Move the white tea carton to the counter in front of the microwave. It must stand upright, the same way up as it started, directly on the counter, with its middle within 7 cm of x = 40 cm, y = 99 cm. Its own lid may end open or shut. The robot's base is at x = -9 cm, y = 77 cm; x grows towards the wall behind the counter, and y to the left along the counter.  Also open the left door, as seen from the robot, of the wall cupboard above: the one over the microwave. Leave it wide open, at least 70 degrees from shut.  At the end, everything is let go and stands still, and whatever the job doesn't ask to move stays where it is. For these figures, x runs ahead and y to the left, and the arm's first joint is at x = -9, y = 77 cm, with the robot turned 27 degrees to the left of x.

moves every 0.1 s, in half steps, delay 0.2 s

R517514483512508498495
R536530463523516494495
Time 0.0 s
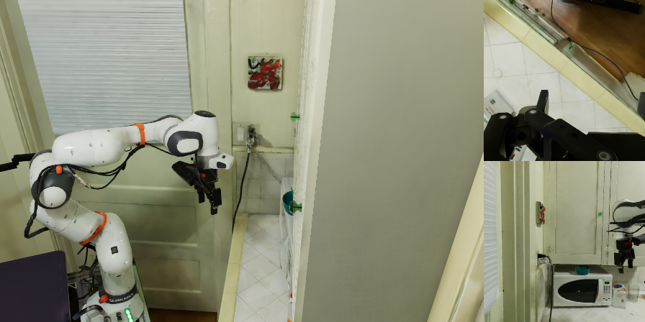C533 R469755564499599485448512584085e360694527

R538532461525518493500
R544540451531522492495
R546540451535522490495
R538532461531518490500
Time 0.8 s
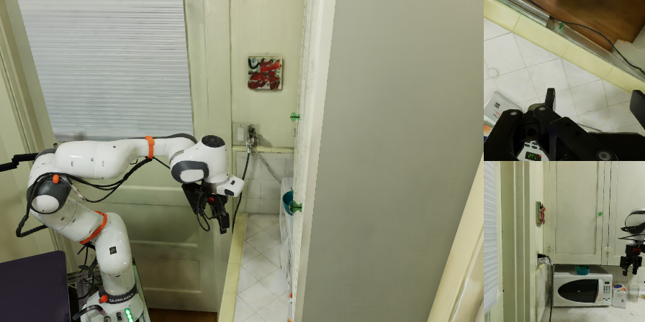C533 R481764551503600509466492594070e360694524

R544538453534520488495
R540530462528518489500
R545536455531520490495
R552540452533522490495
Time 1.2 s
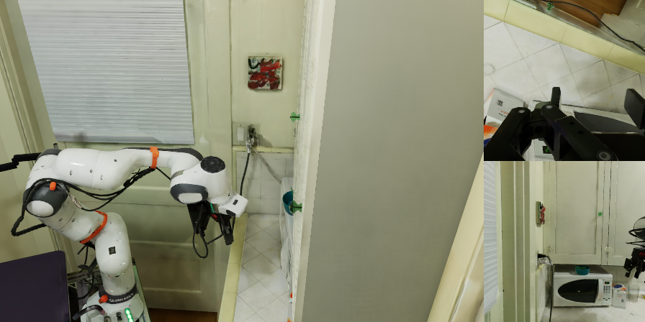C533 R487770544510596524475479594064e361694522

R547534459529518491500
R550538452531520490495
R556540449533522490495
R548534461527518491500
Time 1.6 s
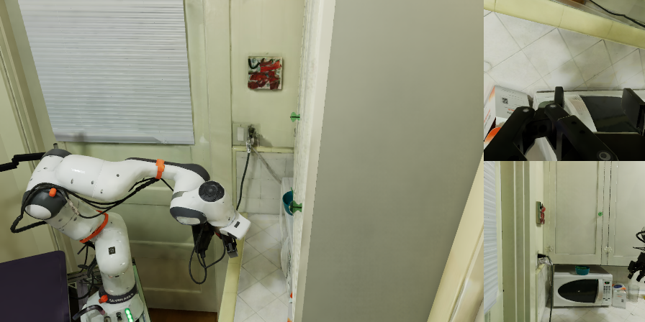C533 R493775538517591537484465592058e364694520

R553538456529518491495
R557540455531520490495
R552532462527518491500
R557536453527520491495
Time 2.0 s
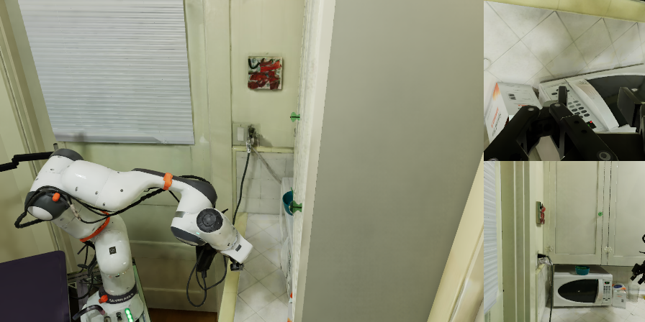C533 R499780531525583549492451587049e369693518

R562536448528522489495
R557528455525518489500
R561532446525520491495
R567534441529522491495
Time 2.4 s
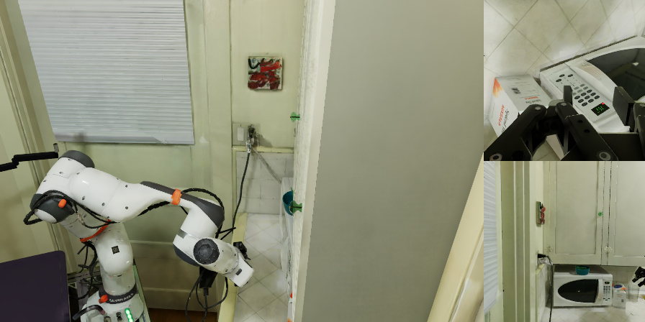C533 R505786525534573559499438578044e376692514

R560528451523518492500
R563534444523520492500
R566534448525520491500
R554524460519514494500
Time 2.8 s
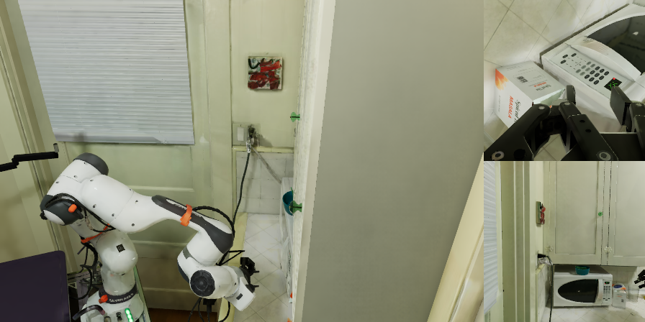C533 R512792518544563564505427568038e386692512

R541516466511508496500
R543510470511508494492
R542506474513508494492
R553516468523514492494
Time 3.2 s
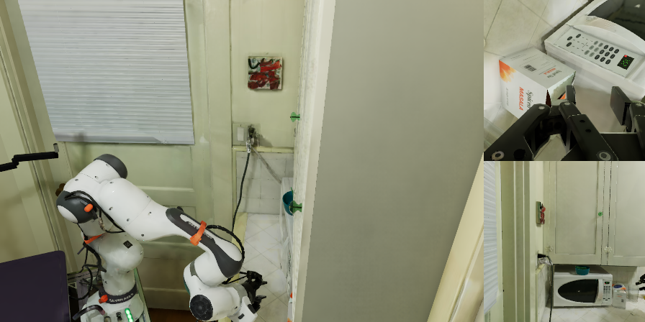C533 R518796513551555567508420560036e397692511

R544510474521512492500
R560516473528518489500
R568522473532520486500
R573524477534522486500
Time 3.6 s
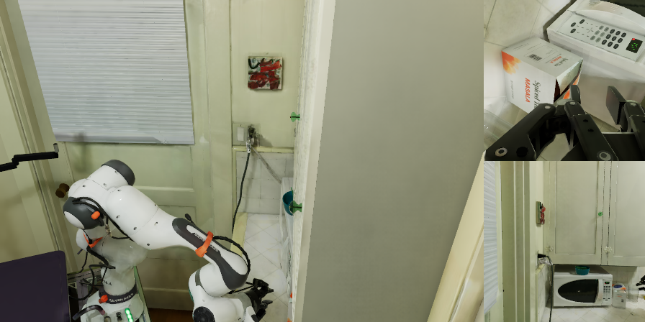C533 R524800509556549567511415552030e401697502

R570524483532520486500
R565520486528516487500
R557514488525514489500
R551510489519512491500
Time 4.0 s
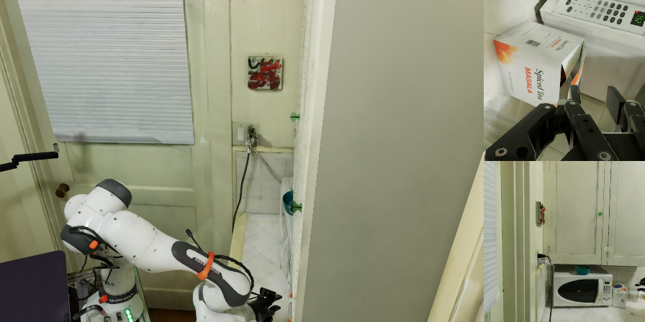C533 R531804507563539568512409541030e402704491

R547508490515510491500
R541508491511510492500
R539508491509508494500
R537508489509508494500
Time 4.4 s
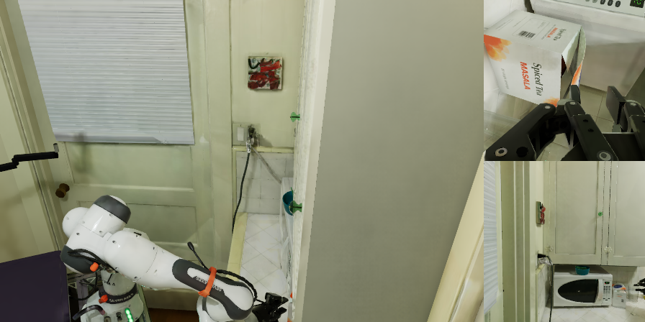C533 R535806507566532568511406533030e403710484

R536510487511508494500
R532508484511508492500
R500500500500500500500
hold
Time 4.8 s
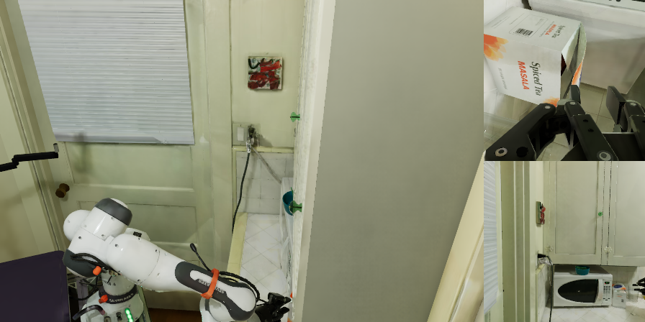C533 R537806508567531567512406532030e404711483

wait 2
Re511486516
Re527472538
Re543458559
Re555448580
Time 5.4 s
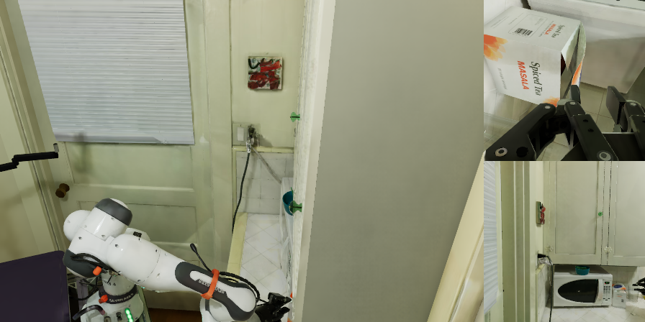C533 R537806508567531567512406531030e405710484

R504492497e562446595
R506486497e563448600
R506486499e560454599
R502490500e557466593
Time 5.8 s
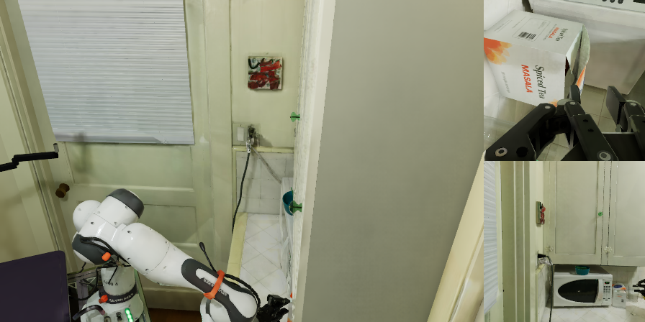C533 R537807508567531568512406531030e412705493

Re556478583
R494510499
R492520499
R492524499
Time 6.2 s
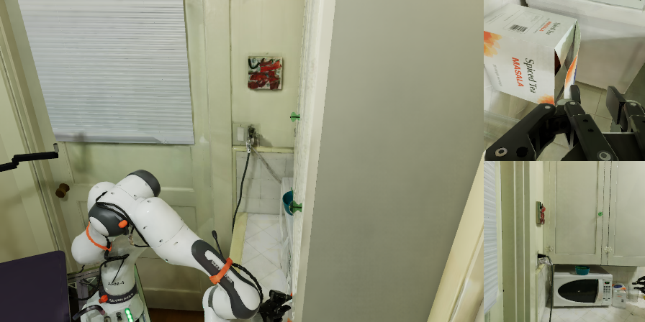C533 R538803508567533567512407534030e419699506

R493520497506502499500
R500512498
R506504499
R507500503
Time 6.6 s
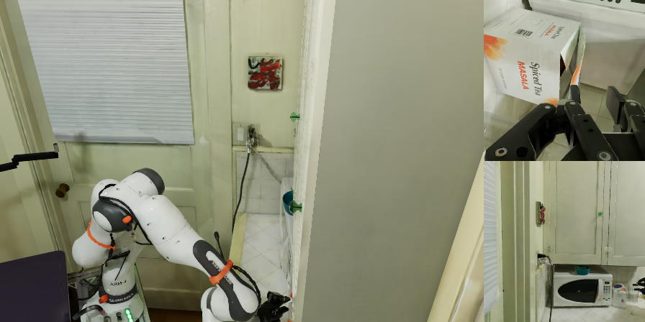C533 R536806507567532567512406532030e421699508

R509496503
R508494501
R506494497
R503496495
